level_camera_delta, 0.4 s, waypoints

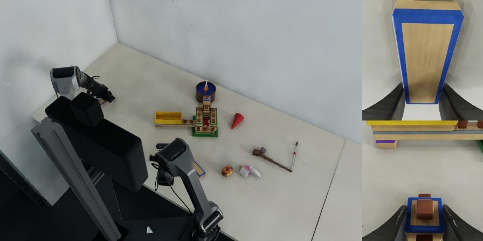R -58 1153 715, 4 49 87, 100 2 -5, 31. L -379 1159 1051, 38 87 32, -63 -1 77, 31. Camera 1176, -1 79 61, 100 1 0

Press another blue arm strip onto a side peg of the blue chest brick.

R500500500499500500469 L501495499500501500469
